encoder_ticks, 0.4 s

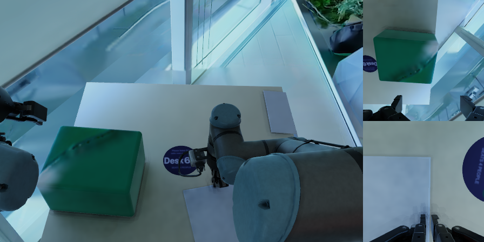R joints 95 -75 122 -137 -90 84, 465 -108 25, 1 0 -100, 98 19 1, 12. L joints 72 -126 111 -102 -81 -15, 377 344 425, 48 1 -88, 1 100 2, 88. Camera -120 13 975, 66 -1 -75, -2 -100 0
3125,1194,3438,486,1024,3006,12,2866,615,3310,884,1129,1882,88

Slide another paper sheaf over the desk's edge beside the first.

3124,1199,3435,489,1026,3005,0,2866,615,3310,884,1129,1882,88
